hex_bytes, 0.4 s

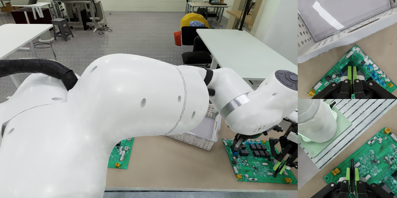R 449 526 291, -31 88 -35, -73 1 68, 7. L 338 514 387, 8 96 25, 64 -24 73, 0. Camera 559, 1 62 78, 100 -2 0

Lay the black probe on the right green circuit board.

7C87FF85F800800800FFF7F77E7858800800800FF7
